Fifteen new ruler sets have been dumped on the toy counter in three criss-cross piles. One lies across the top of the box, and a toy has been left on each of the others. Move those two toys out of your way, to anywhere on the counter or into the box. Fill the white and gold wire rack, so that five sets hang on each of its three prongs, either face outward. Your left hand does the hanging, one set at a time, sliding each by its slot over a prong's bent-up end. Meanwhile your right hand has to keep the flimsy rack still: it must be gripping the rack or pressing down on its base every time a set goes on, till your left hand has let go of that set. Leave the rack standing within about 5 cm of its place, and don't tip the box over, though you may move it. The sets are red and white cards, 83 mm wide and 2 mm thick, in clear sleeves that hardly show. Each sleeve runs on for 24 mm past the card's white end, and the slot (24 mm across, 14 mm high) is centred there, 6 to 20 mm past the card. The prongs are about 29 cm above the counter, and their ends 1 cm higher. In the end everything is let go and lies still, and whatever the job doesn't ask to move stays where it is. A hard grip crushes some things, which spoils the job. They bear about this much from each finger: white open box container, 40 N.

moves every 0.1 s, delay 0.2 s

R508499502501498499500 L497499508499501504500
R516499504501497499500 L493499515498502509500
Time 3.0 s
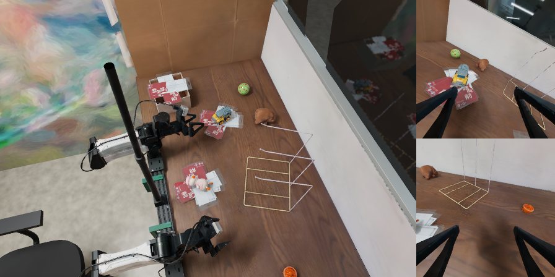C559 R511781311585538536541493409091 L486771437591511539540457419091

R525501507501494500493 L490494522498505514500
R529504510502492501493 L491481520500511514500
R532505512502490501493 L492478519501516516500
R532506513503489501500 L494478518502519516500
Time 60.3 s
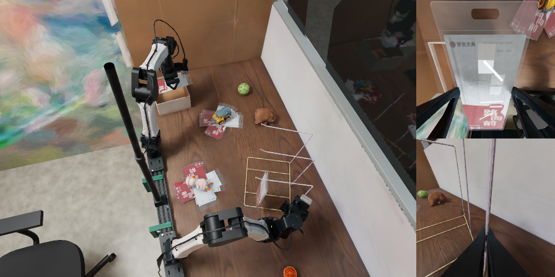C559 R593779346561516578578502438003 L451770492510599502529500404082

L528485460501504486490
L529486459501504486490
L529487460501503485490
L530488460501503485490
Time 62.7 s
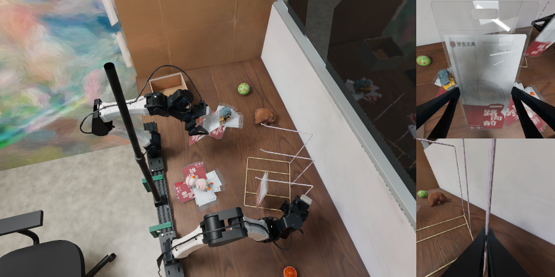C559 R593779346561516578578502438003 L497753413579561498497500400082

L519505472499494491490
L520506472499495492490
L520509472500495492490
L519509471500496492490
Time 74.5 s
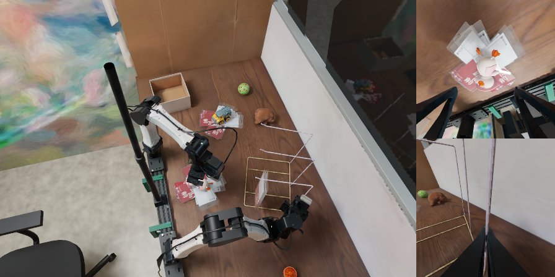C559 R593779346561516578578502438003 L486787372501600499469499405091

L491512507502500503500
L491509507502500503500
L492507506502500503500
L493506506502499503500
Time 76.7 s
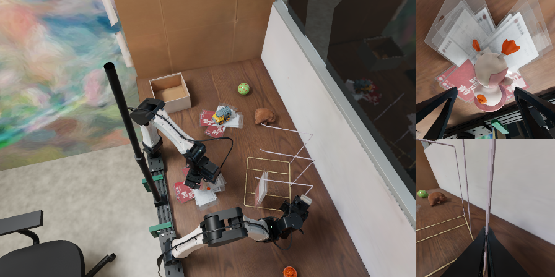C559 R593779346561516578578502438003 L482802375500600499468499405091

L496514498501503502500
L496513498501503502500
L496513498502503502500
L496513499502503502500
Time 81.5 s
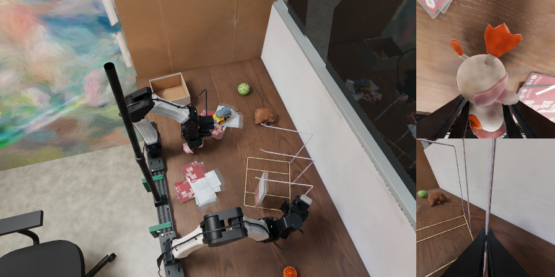C559 R593779346561516578578502438003 L475809422498600498545499411043

L499508504
L499508504
L499506504
L498503504
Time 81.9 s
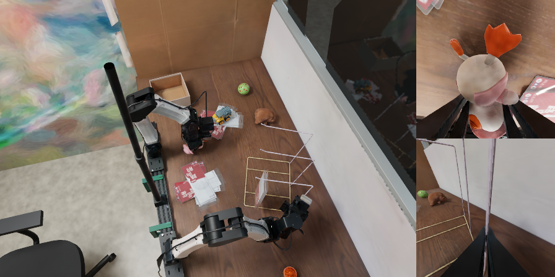C559 R593779346561516578578502438003 L475812422498600498545499411043

L499501504
L499500504
L499500504
L499500504
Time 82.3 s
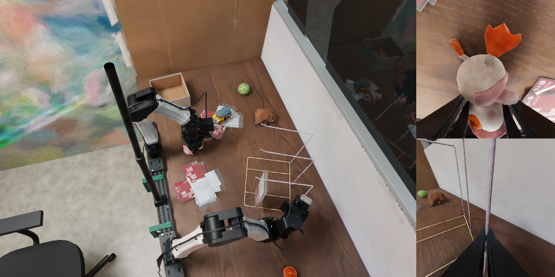C559 R593779346561516578578502438003 L475813422498600498545499411043

L499500504
L500500503
L500500502
hold
hold
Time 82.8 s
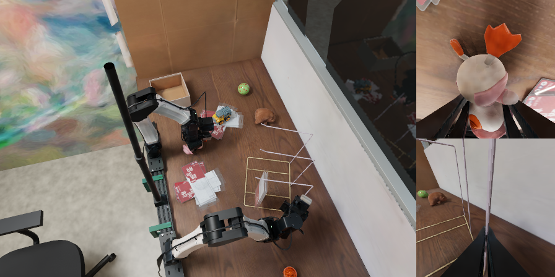C559 R593779346561516578578502438003 L475813422498600498546499411043

L500499501500500500540
L500499501500500499540
L500499500500500499532
L501499499500500499510
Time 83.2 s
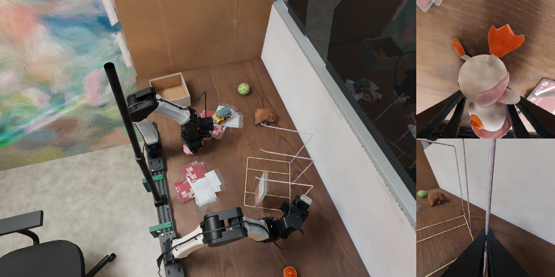C559 R593779346561516578578502438003 L475813423498600499546500411081

L502490499500500499505
L502482499
L504470499
L511460501500500496500
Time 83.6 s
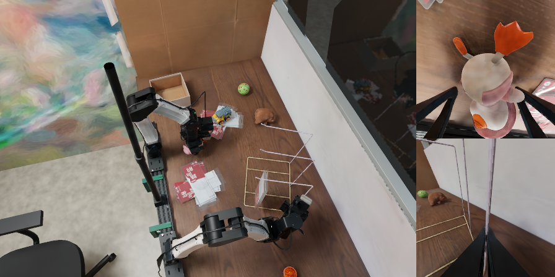C559 R593779346561516578578502438003 L473812423496600499546501411091

L514455501500501495500
L513455500500502495500
L514464492500509495500
L515471485500517495500
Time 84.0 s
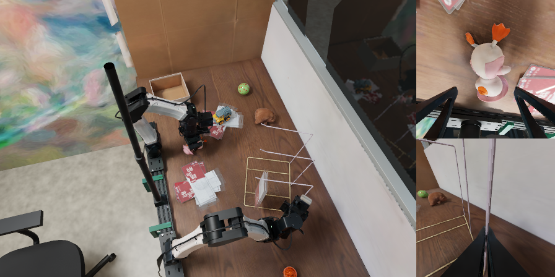C559 R593779346561516578578502438003 L473801423495600498546501411091

L514478478500523497500
L514480475499526497500
L514482474499526497500
L514484472499526497500
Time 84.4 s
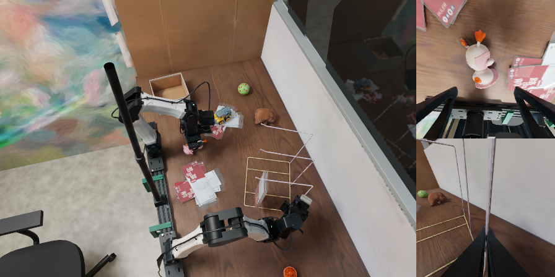C559 R593779346561516578578502438003 L475793418497600499528500404091

L513488470499526498500
L513491469499526499500
L512495469499526500500
L512496468499526500500
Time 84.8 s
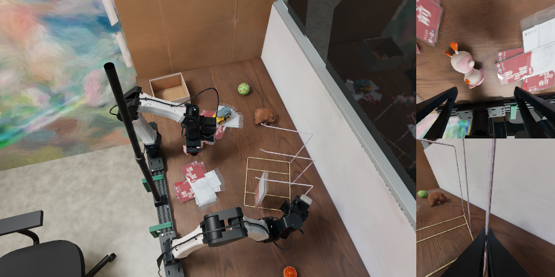C559 R593779346561516578578502438003 L479790409499600500501500400091

L512497468499526500500
L513498467499527499500
L513500467499527499500
L514501466499527499500
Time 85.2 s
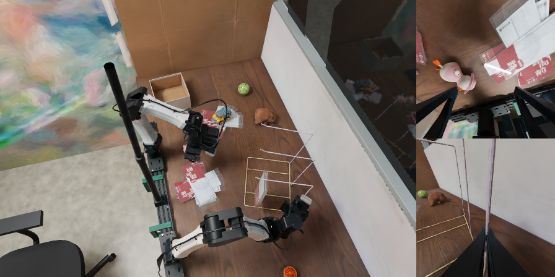C559 R593779346561516578578502438003 L480791401497600500477499403091

L514502466499527499500
L513503466499527499500
L513503466499527499500
L512504466499527499500
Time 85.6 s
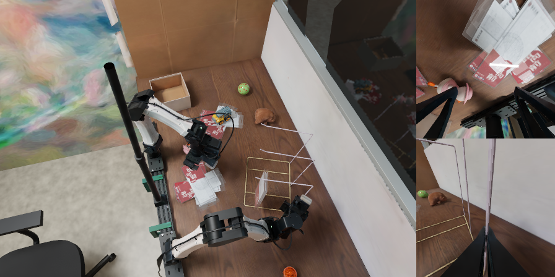C559 R593779346561516578578502438003 L483793390497600501448499415091

L512505466498527500500
L511506466499527500500
L511508466498527500500
L510509466498528499500
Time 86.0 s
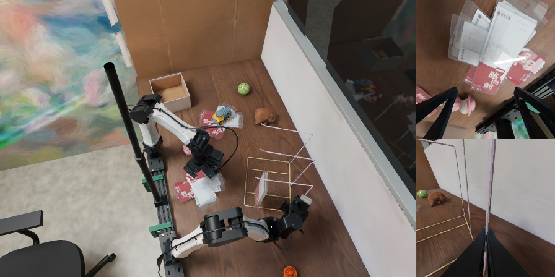C559 R593779346561516578578502438003 L486795382497600501427499432091

L509511470498526500500
L507511473499524500500
L506509477499519500500
L504509482498513500500
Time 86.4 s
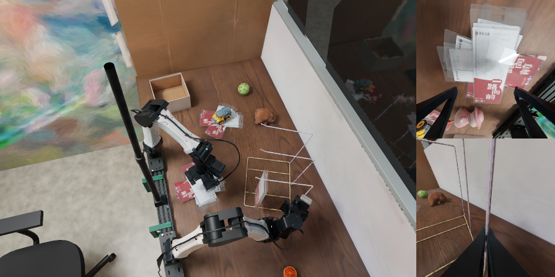C559 R593779346561516578578502438003 L488799375497600501413498450091

L503508486498508500500
L501509489499504500500
L498510491499503501500
L496512493
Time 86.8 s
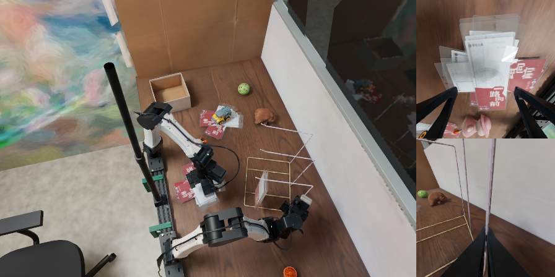C559 R593779346561516578578502438003 L490802371499600500408499461091

L494514495501502503500
L493515495501502504500
L493512495501502503500
L494509496500501503500
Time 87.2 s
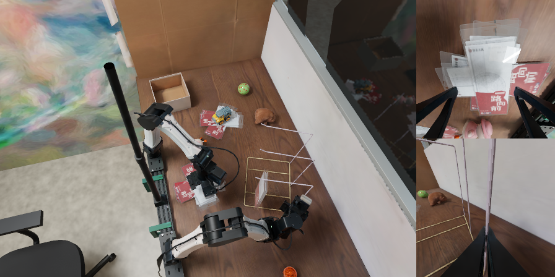C559 R593779346561516578578502438003 L490804370500600500407500462091

L494506496
L495506496
L495506496
L495506496
L495505497
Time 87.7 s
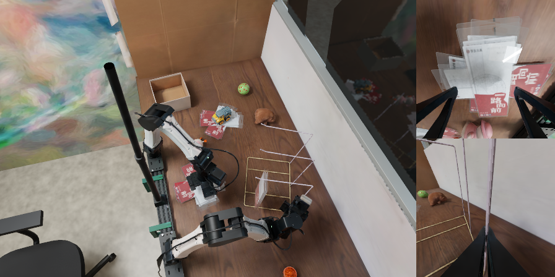C559 R593779346561516578578502438003 L490805370499600500407499463091

L496503498
L498501498
L499501498
L499500498
